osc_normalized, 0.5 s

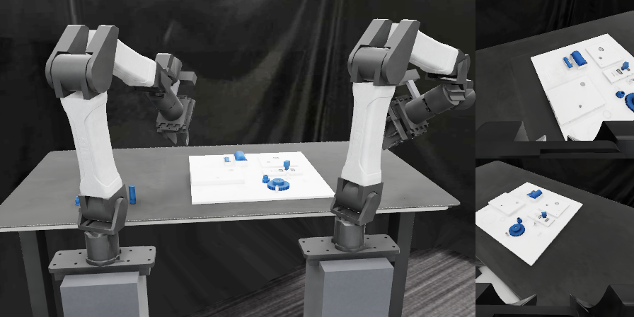R 239 -431 157, 67 46 -58, 57 -82 1, 48. L 359 99 145, 70 -29 -65, -38 -92 0, 31. Camera -843 66 496, 94 -9 -32, -10 -100 0

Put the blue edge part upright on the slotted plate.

done
